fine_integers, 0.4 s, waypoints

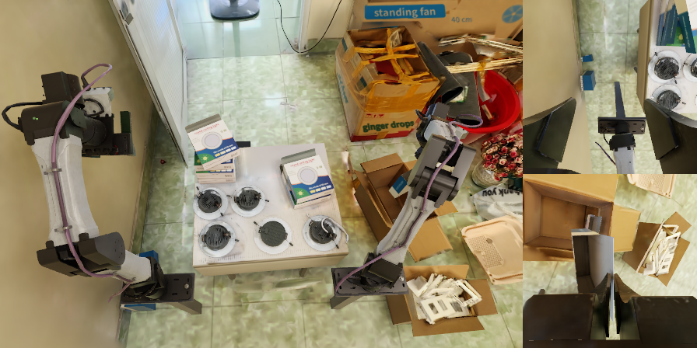R 360 -584 14, -1 -57 -82, -85 -43 30, 4. L 280 359 305, 49 0 -87, 0 -100 0, 87. Camera -165 -12 962, 49 1 -87, -3 -100 -2
36007,-58360,1384,22542,-12664,3843,368,27972,35899,30522,-30360,-19,-7885,8700

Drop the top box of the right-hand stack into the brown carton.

38308,-63588,-10367,20669,-14279,3468,196,27961,35892,30535,-30362,-21,-7891,8700
